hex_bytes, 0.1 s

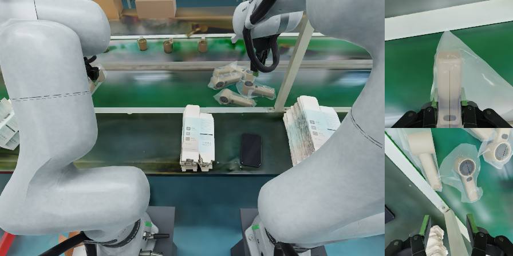R 258 526 684, 12 99 6, 55 -11 83, 54. L -503 634 752, 2 100 5, -99 1 15, 27. Camera 717, -2 80 59, 100 3 0

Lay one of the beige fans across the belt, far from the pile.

80080080080080080062780782C7FF8038067CCFF3
